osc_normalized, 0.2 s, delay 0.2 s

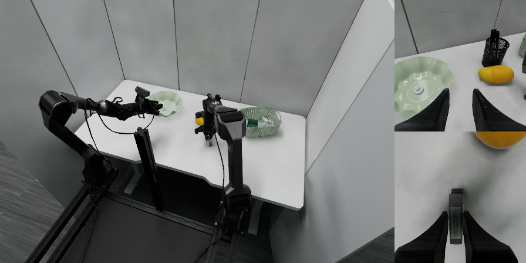R 356 -96 42, 1 1 -100, 62 -79 0, 15. L 347 159 199, 84 -35 -42, -38 -92 2, 26. Camera -412 -293 945, 64 21 -74, 32 -95 0

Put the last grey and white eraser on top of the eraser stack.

[0.008, 0.004, 0.011, 0.007, -0.005, -0.002, -0.01, 0.000, 0.000, 0.000, 0.000, 0.000, 0.000, 0.47]
